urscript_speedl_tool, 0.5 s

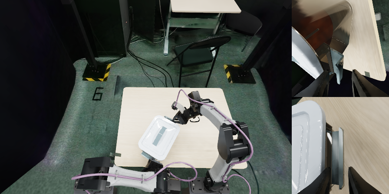R 175 845 418, -64 77 3, 49 38 79, 22. L 24 845 172, -9 75 66, -44 57 -70, 28. Camera 969, 0 82 57, 100 0 0

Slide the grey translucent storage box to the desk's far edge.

speedl(in_tool([-0.002, 0.003, 0.004, 0.00, 0.00, 0.00]), a=5) # right
rq_move(195) # right
speedl(in_tool([0.002, 0.004, 0.007, 0.00, 0.00, 0.00]), a=5) # left
rq_move(176) # left
